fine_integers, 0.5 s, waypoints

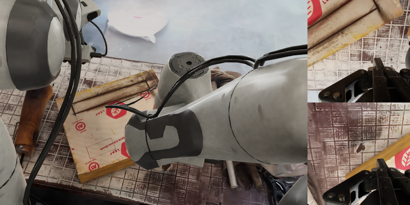R 320 43 116, 1 13 -99, 4 99 13, 0. L 530 318 118, 0 0 -100, -2 100 0, 0. Camera -107 -12 965, 55 9 -83, 17 -99 0
31959,4301,11634,584,31237,2012,0,53039,31843,11773,-336,31384,5,0

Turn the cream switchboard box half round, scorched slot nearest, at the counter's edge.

31073,4850,8097,595,31246,2020,0,52220,32375,8287,-356,31400,18,5
